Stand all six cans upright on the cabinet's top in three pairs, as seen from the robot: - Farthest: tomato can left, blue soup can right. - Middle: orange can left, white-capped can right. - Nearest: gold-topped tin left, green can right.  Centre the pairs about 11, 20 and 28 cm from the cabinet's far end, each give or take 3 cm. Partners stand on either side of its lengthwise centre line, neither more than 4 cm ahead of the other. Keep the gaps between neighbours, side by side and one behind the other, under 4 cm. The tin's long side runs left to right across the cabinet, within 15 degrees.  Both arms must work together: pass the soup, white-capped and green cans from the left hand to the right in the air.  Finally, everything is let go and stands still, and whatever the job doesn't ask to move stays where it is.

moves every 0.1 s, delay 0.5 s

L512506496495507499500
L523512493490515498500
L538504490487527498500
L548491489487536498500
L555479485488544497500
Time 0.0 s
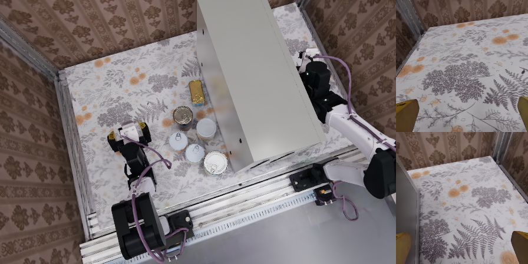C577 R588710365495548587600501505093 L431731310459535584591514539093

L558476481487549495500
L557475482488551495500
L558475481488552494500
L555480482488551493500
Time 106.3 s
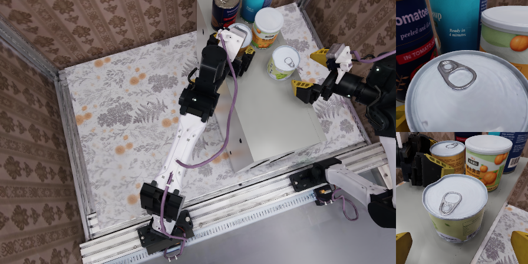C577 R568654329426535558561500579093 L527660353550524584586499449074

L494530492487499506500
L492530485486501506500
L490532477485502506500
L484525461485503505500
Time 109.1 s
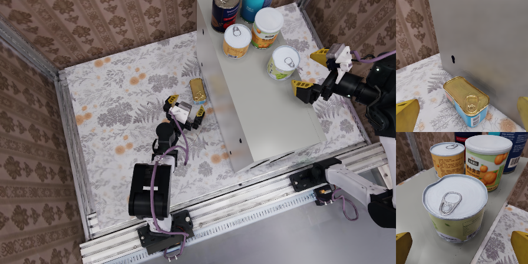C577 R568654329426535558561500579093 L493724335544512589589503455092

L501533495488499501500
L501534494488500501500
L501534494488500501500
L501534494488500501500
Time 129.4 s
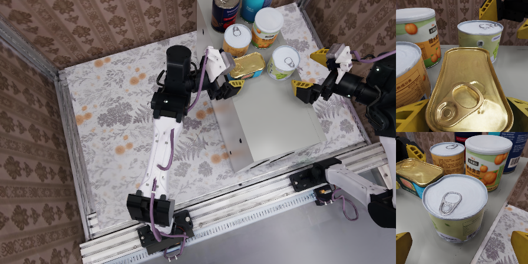C577 R568654329426535558561500579093 L527658330592521533534500406066

L462463471495503499500
L466465473496502499500
L477479480495502499500
L484490488495501499500
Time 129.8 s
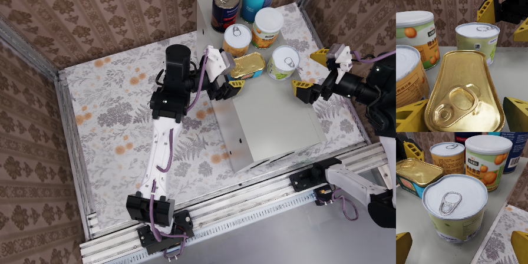C577 R568654329426535558561500579093 L526656329592522531532498405066

L491508496491502500500
L495520500488502500500
L496523500488502500500
L496523499488502500500
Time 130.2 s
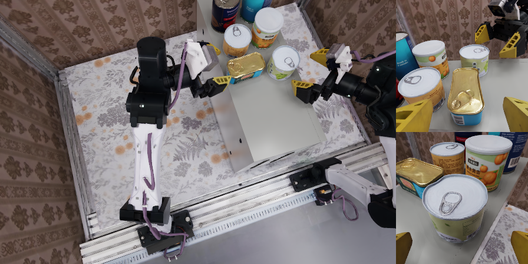C577 R568654329426535558561500579093 L514637323592517535534508406066

L496522498488502500500
L496522498488501500500
L496522499488501500500
L496521499489501500500
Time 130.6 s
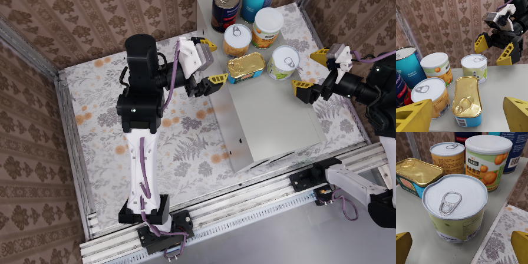C577 R568654329426535558561500579093 L513633323592516536534510407066

L496521499489501500500
L496521499489501500500
L496521499489501500500
L496521499489501500500
L497520498489501500500
L498515497491502500500
L500510497494502500500
L500507498496501500500
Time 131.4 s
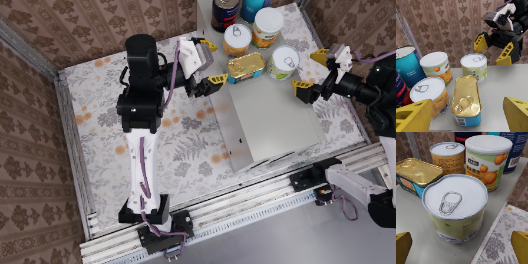C577 R568654329426535558561500579093 L513634323592516535534509406066

L500505499497501500500
L500505500497501500500
L500505500497501500500
L500505500497501500500
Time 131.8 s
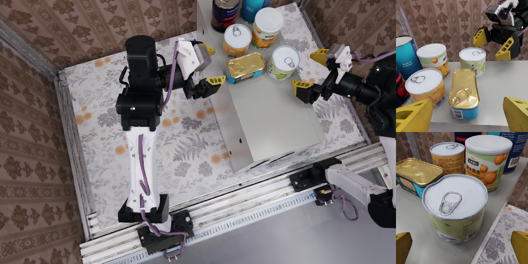C577 R568654329426535558561500579093 L512637322592519534534503406066

L500504500497501500500
L500504500
L500503499
hold
hold
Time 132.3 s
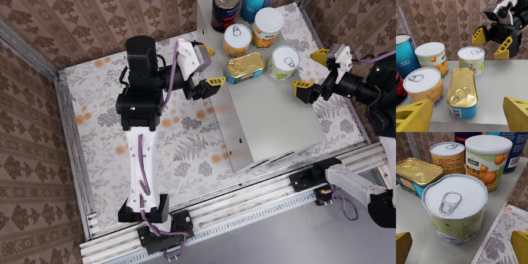C577 R568654329426535558561500579093 L512638322592519533534503406066

hold
hold
hold
hold
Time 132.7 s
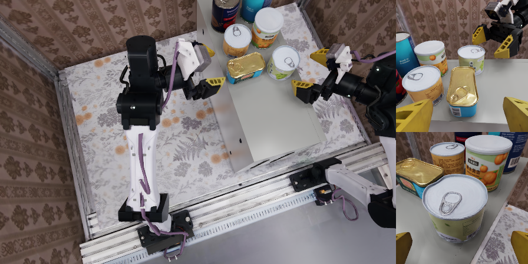C577 R568654329426535558561500579093 L512638322592519533533502406066

hold
hold
hold
hold
hold
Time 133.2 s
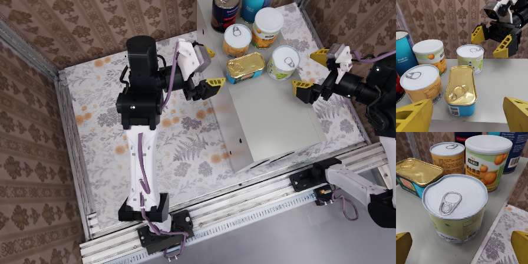C577 R568654329426535558561500579093 L512639322593520532533501406066

hold
hold
hold
hold
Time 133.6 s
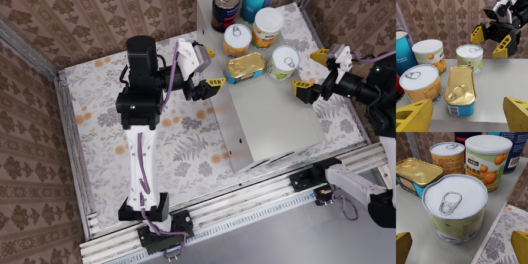C577 R568654329426535558561500579093 L512639322593520532533501405066

done
